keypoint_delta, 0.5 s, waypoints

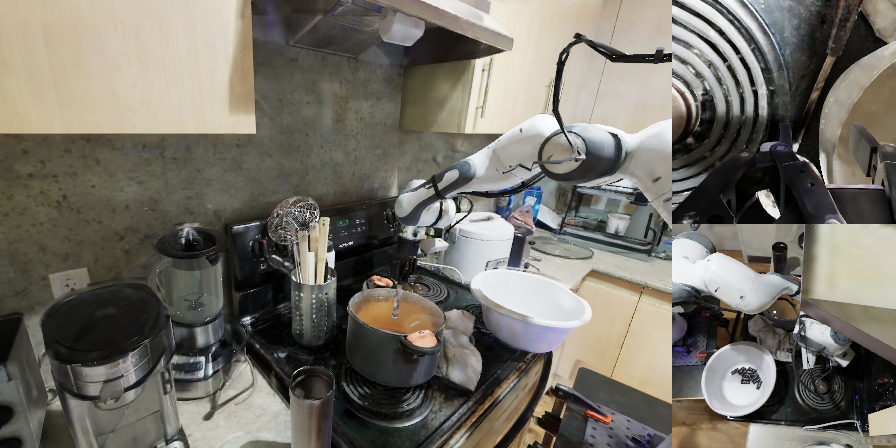R 224 512 946, -12 98 -13, -66 -18 -73, 45. Camera 574, 1 31 95, 100 -3 0

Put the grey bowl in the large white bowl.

R501500501474492470526507529
